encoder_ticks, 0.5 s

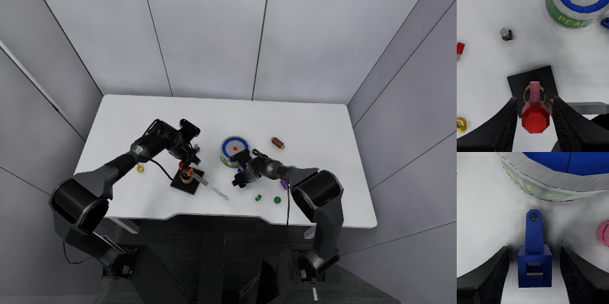R joints 34 112 -58 0 27 1, 313 -102 17, 20 12 -97, 55 -84 0, 50. L joints -32 96 -74 3 57 1, 325 116 170, 22 -10 -97, -55 -83 -4, 33. Camera -89 -22 936, 50 -1 -87, 2 -100 2
2430,3321,1390,2046,2354,2055,50,1687,3138,1201,2087,2697,2055,33

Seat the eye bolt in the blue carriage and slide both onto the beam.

2430,3321,1390,2043,2346,2061,10,1687,3138,1201,2087,2697,2055,34
